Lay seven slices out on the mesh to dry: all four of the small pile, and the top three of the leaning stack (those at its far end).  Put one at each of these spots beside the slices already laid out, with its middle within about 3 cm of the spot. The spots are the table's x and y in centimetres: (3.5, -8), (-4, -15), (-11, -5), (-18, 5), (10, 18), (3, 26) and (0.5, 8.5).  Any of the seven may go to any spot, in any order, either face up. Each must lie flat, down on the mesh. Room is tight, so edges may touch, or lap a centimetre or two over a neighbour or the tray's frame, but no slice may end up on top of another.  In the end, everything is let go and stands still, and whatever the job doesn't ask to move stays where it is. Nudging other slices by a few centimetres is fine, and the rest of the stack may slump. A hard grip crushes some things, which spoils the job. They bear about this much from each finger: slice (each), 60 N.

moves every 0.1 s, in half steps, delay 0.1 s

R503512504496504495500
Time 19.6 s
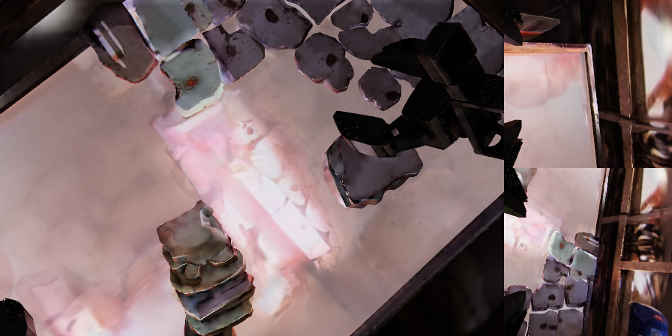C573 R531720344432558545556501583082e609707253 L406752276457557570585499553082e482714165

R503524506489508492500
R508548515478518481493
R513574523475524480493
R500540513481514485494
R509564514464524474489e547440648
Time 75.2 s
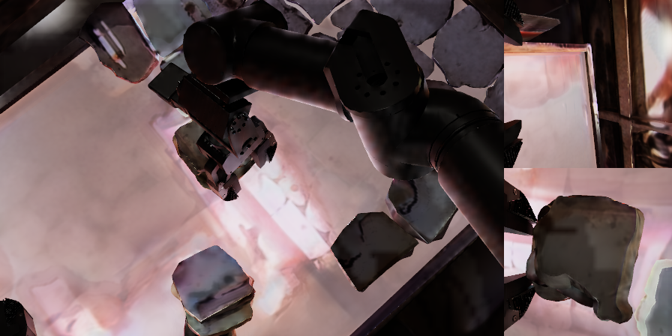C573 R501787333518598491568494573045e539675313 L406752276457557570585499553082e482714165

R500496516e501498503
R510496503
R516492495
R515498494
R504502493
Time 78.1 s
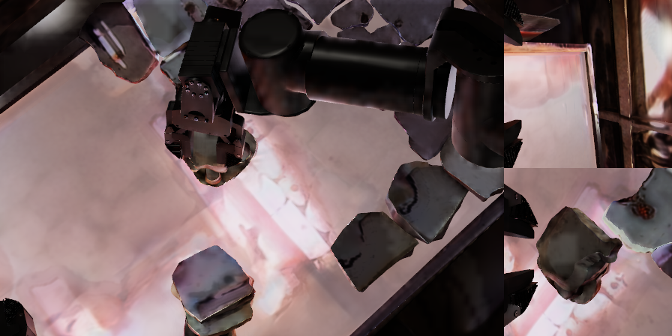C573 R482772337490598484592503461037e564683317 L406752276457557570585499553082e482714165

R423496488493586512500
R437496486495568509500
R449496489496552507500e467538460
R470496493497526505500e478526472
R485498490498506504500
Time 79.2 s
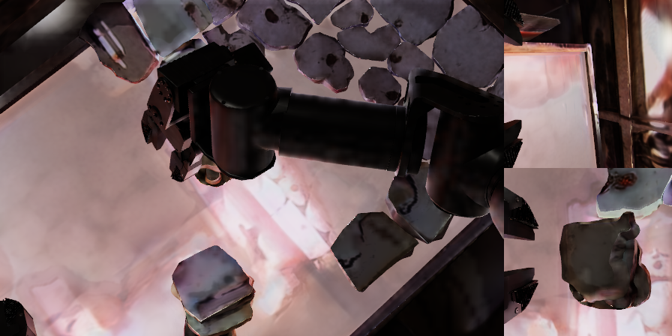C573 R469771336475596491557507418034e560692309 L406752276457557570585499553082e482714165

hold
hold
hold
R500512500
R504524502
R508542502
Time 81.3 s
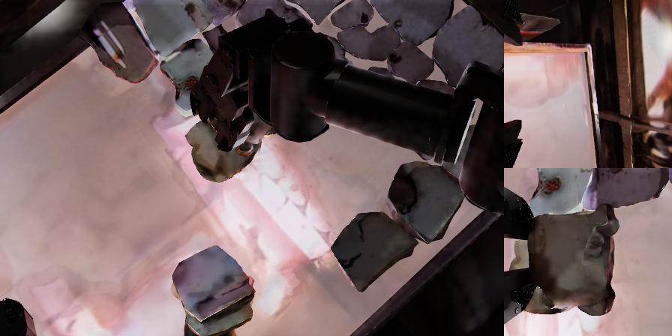C573 R488779352473596491554507416034e571693309 L406752276457557570585499553082e482714165

R554504547502520496500e520508493
R551504544501522498500
R545506535501520498500
R544504537502518496500
R533502527502510496500
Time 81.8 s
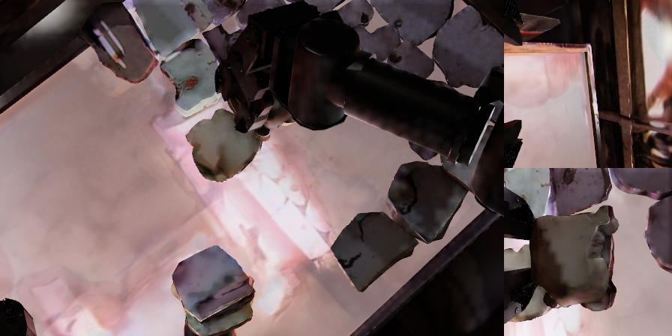C573 R496780360472596496541508409034e575694309 L406752276457557570585499553082e482714165

R519500515
R513500509
R513500509
R513500509
R512500507
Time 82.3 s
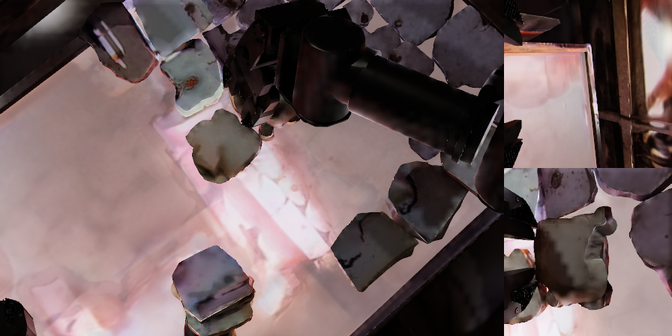C573 R497779361473596496540508408034e576694309 L406752276457557570585499553082e482714165

R507502504
R504502502
hold
hold
R508502511498522499500
R514500521498544499500
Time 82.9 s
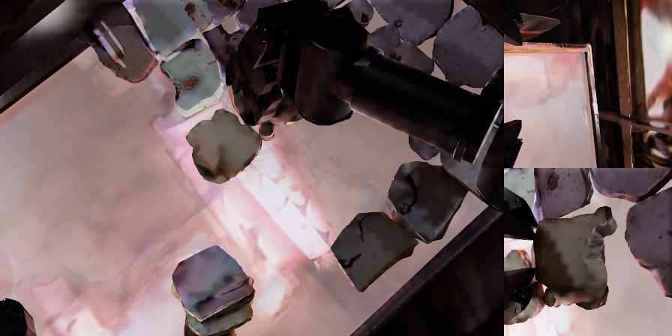C573 R499779364474596498533507406034e575694308 L406752276457557570585499553082e482714165

R512502520497556501500
R510502519496562503500
R515502515496560503500
R520500509496556503500
R522500498496552503500e472526467
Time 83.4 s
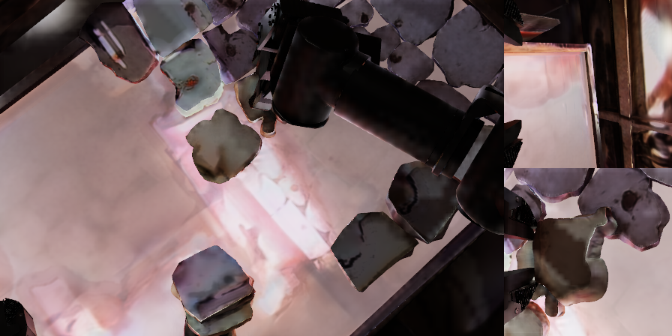C573 R507780371477597512479507402034e571698304 L406752276457557570585499553082e482714165

R521500491495546504500e474528463
R518500480494540506500
R521498477495538504500
R515498472498528504500
R512500470498520504500
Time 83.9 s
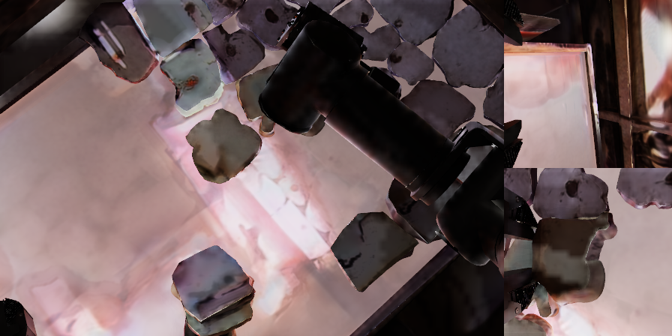C573 R516779369482597518446506416034e568704296 L406752276457557570585499553082e482714165

R512502465498512504500
R512502465498506504500
R513506464
R515506463
R518506462
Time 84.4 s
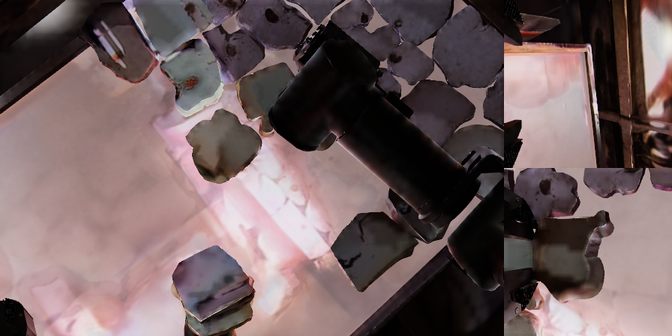C573 R521779363482596520440506420034e572708290 L406752276457557570585499553082e482714165

R523506465
R521504470e519514469
R520504475e516512470
R500502479
R487498491
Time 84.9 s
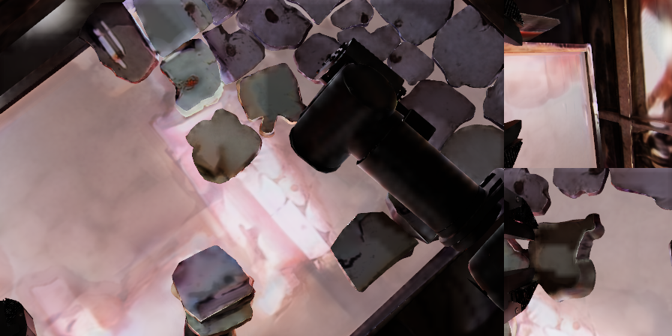C573 R528781357484597519440505420034e578710285 L406752276457557570585499553082e482714165

R485496494
R485498494
R485498494
R485498494
R488498496
R492498498
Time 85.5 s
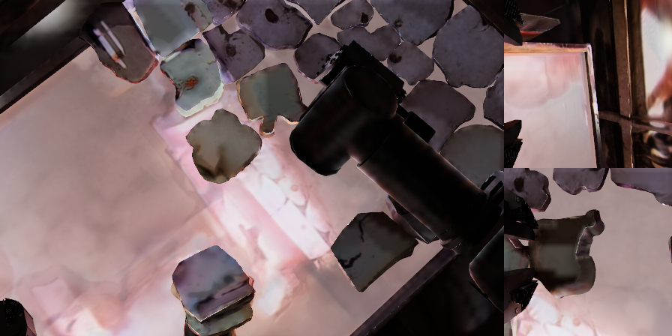C573 R527780357483597519440505420034e578710284 L406752276457557570585499553082e482714165

R496498500
hold
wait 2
R496490503500498500500
R494480503500494500500
R502454505499470490513
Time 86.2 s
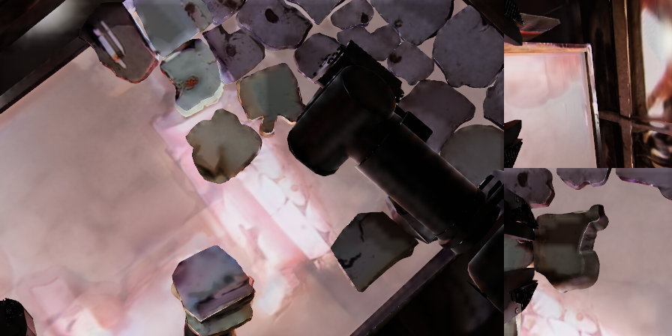C573 R525779356481597517442503418034e580707289 L406752276457557570585499553082e482714165

R510434507496446482513
R511420513497432476525
R509418505495424475520e547408598
R511420506497428476527e537410579
R512426507496434478519
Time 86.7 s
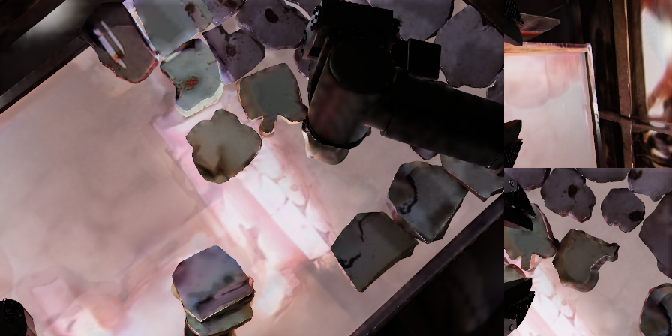C573 R526760355492600502498502400063e590692308 L406752276457557570585499553082e482714165

R510444507497452485517
R509464509500472491510
R509486505501488494505
R508496507e505480512
R509500505e506484510
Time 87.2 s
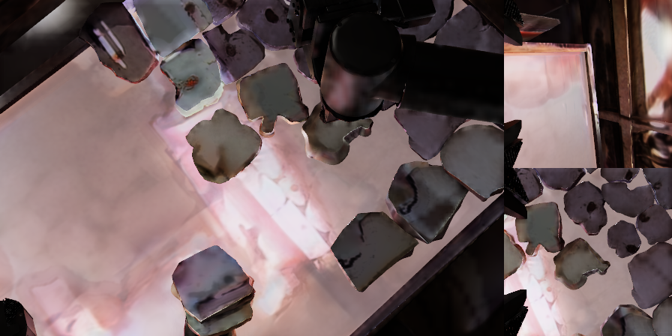C573 R526752355499600499524499403080e593681316 L406752276457557570585499553082e482714165

R510496510
R510498507
R510500507
R507500504
R504500502
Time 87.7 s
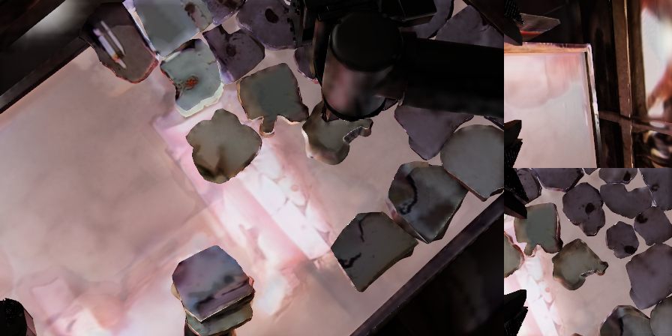C573 R526751356500600500523500403080e593680317 L406752276457557570585499553082e482714165

hold
hold
hold
hold
hold
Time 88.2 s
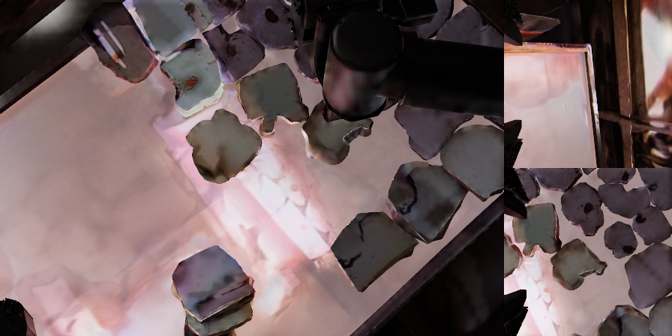C573 R527751356500600500523500403080e593680317 L406752276457557570585499553082e482714165

hold
hold
hold
hold
hold
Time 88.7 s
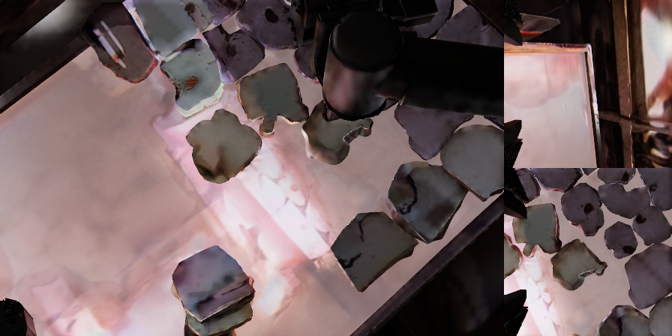C573 R527751356500600500523500403080e593680317 L406752276457557570585499553082e482714165

hold
hold
hold
hold
hold
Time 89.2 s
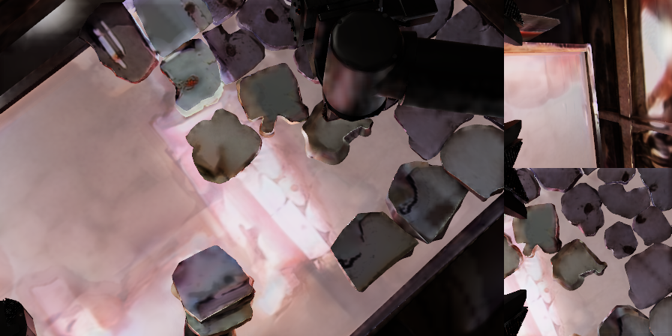C573 R527751356500600500523500403080e593680317 L406752276457557570585499553082e482714165

done
